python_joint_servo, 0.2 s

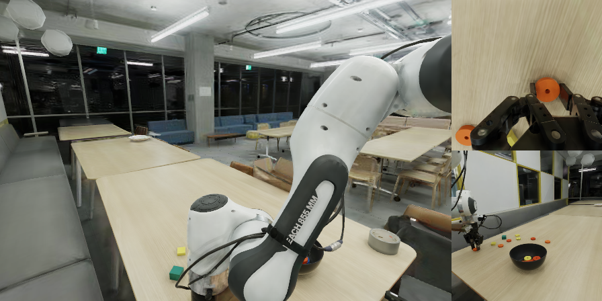R joints 22 35 11 -117 -15 152 39, 492 338 14, 1 0 -100, -9 100 0, 35. Camera 200 578 550, 69 -69 -24, -71 -71 1
arm.servo_j([0.388, 0.602, 0.200, -2.037, -0.259, 2.645, 0.689])
arm.gripper.move(0.035)

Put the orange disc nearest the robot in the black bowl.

arm.servo_j([0.347, 0.516, 0.235, -2.077, -0.224, 2.589, 0.643])
arm.gripper.move(0.000)
